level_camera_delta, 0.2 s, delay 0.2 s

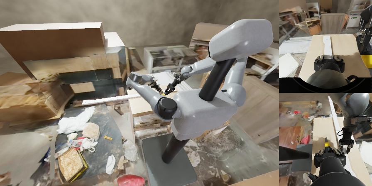R 296 759 815, -48 88 -5, -16 -3 99, 34. L 297 852 946, 69 71 15, 21 0 -98, 44. Camera 867, 1 68 73, 100 -1 0

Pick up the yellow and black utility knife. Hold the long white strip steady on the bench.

R401533460493500519466 L496501505501499501456
